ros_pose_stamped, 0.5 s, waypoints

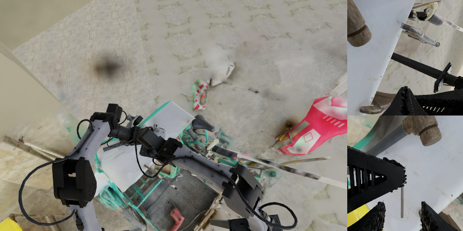R 344 108 99, 33 41 -85, -18 -85 -49, 37. L 380 112 100, -16 -75 -64, -12 -63 77, 2. Camera 70 2 916, 47 -3 -88, -9 -100 -2
right_pose: {position: {x: 0.3437, y: 0.1079, z: 0.0992}, orientation: {x: -0.952, y: 0.131, z: -0.143, w: 0.237}}
right_gripper: {position: 0.0374}
left_pose: {position: {x: 0.3805, y: 0.1125, z: 0.0996}, orientation: {x: 0.901, y: -0.087, z: -0.048, w: 0.422}}
left_gripper: {position: 0.0025}

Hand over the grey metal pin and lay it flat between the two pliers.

right_pose: {position: {x: 0.3441, y: 0.1082, z: 0.0972}, orientation: {x: -0.952, y: 0.130, z: -0.144, w: 0.237}}
right_gripper: {position: 0.0371}
left_pose: {position: {x: 0.3805, y: 0.1128, z: 0.0992}, orientation: {x: 0.902, y: -0.087, z: -0.048, w: 0.421}}
left_gripper: {position: 0.0000}
